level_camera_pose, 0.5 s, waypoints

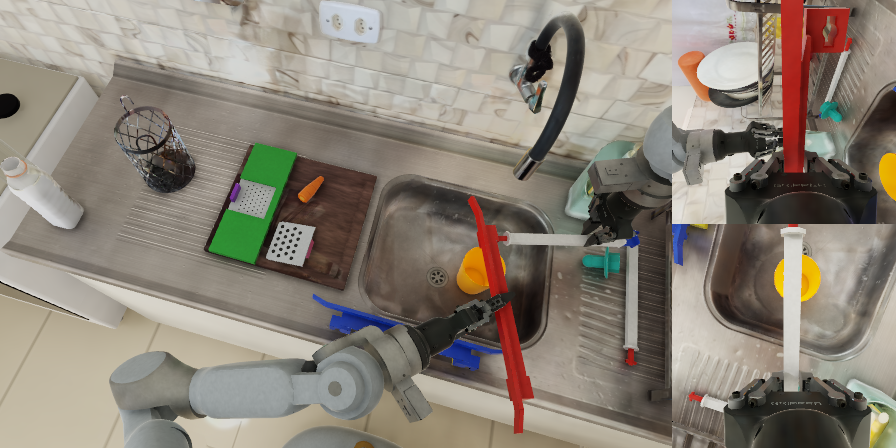R 460 754 310, 5 100 -4, -4 4 100, 18. L 274 699 184, 88 16 44, -15 99 -6, 22. Camera 1025, 0 91 41, 100 0 0
R615689328505600496496504600018 L569675296588516544485599494022

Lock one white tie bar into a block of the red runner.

R611688328505600496496504600000 L569675296588516544485599494000
